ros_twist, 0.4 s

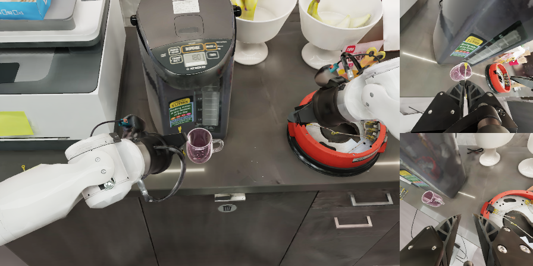R 539 -228 158, 44 38 -82, 41 -89 -20, 21. L 484 32 148, 59 -49 -65, 3 -79 62, 2. Camera 17 12 869, 57 -3 -82, -6 -100 0

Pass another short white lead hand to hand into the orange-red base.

right_twist: {linear: {x: -0.057, y: 0.090, z: 0.030}, angular: {x: 0.36, y: 0.20, z: -0.24}}
right_gripper: {position: 0.022}
left_twist: {linear: {x: -0.014, y: -0.132, z: 0.009}, angular: {x: -0.27, y: 0.00, z: 0.08}}
left_gripper: {position: 0.000}
